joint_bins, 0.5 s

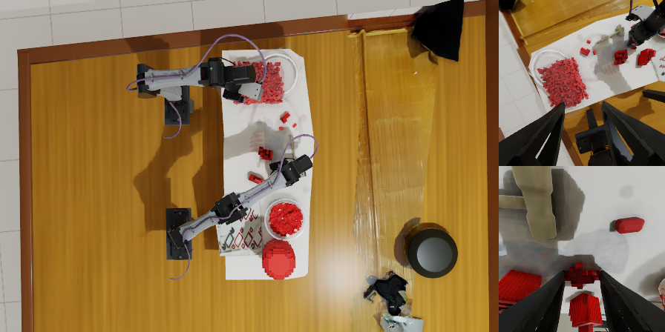R joints 30 148 131 -81 -3 17, 394 -38 16, -15 -3 -99, 22 -98 0, 46. L joints 2 76 85 -78 8 18, 277 262 262, 35 -13 -93, -30 -95 2, 50. Camera 351 1 1996, -4 0 -100, 100 -1 -4

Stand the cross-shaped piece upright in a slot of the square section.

128 129 130 127 128 128 2 128 128 128 128 128 128 142
